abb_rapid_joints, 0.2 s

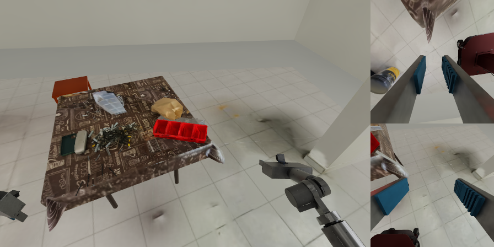R joints 115 -87 71 76 -6 -54 -157, 519 -381 92, 73 -2 -68, -2 -100 0, 74. L joints -86 -42 89 -107 -49 98 -2, 284 585 103, 0 -1 -100, -18 -98 1, 25. Torso joints 222. Base. Head 0 43. Camera 57 2 761, 73 0 -68, 1 -100 0
T_ROB_R: MoveAbsJ [114.6,-86.6,71.2,76.0,-6.1,-54.2,-156.7], vmax, fine, tool0;
T_ROB_R: g_MoveTo 74.0;
T_ROB_L: MoveAbsJ [-86.4,-41.9,89.4,-106.8,-49.1,97.8,-2.0], vmax, fine, tool0;
T_ROB_L: g_MoveTo 25.4;
Set_torso [222.0];
Set_base [0.0,0.0,0.0];
Set_head [0.0,42.9];

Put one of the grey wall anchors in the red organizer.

T_ROB_L: g_MoveTo 24.8;
Set_base [8.8,-5.3,-0.2];
